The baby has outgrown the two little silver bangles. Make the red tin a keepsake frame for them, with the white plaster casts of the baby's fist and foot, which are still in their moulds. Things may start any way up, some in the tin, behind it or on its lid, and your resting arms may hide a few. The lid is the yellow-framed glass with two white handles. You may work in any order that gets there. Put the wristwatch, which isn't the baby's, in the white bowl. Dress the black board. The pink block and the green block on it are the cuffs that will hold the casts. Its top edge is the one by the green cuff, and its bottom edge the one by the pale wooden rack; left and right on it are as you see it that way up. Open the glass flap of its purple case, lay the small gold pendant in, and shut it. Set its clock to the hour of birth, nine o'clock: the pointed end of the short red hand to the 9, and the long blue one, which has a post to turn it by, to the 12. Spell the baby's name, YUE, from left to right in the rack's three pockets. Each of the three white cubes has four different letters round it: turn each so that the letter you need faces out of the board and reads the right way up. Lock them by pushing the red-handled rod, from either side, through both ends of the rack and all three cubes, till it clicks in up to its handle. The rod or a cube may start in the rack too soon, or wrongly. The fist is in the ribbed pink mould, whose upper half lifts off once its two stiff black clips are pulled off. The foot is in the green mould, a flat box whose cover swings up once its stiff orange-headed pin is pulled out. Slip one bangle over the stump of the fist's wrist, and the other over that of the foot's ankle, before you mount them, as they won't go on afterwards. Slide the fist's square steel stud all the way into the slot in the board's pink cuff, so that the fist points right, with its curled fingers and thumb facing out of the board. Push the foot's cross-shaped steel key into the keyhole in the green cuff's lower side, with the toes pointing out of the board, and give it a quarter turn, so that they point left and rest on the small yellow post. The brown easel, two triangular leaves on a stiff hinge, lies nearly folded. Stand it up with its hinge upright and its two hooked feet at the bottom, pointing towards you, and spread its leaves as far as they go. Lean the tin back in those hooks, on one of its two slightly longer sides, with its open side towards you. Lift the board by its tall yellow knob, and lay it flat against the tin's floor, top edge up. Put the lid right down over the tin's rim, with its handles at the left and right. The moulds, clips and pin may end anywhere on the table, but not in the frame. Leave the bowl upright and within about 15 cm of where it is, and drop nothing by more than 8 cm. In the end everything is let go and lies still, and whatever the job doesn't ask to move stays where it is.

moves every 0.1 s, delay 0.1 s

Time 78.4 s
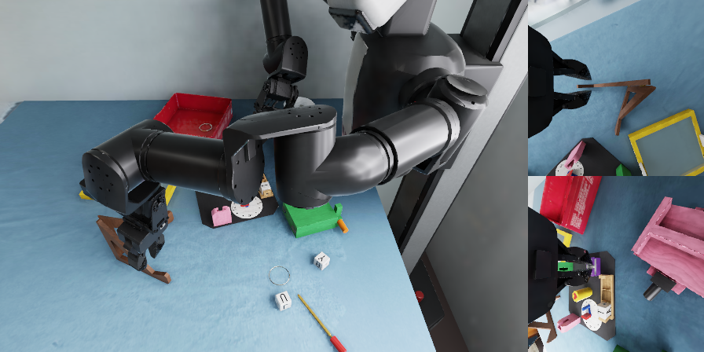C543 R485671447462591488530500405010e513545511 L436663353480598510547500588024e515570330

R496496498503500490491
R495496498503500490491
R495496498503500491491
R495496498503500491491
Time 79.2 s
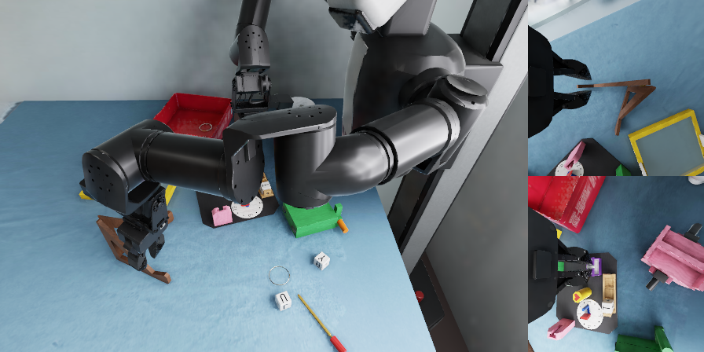C543 R484668447490599497531500405010e512541502 L436663353480598510547500588024e515570330

R495497498503500490491
R494498497503500490491
R493498497503501491491e489522491
R493498497503501491491e488526494
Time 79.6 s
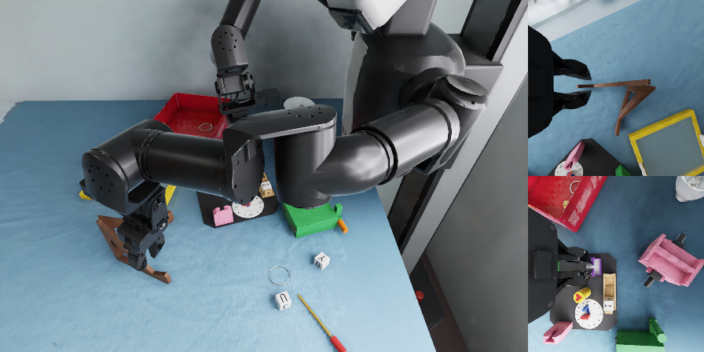C543 R483667447505600502531500405010e509545495 L436663353480598510547500588024e515570330

R494499496502501490491
R494499496502501491491
R494499497502500491491
R495500499503500490491e490534485
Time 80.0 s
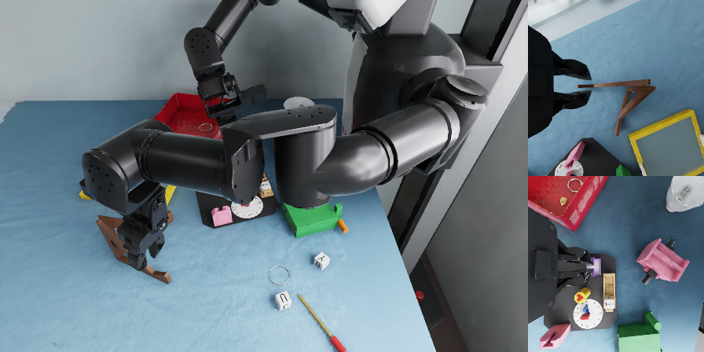C543 R482666446520598506531500405010e505555490 L436663353480598510547500588024e515570330

R495501498503501492491e492536488
R497502495501501493491
R498501496500500496515
R499502499500501499515
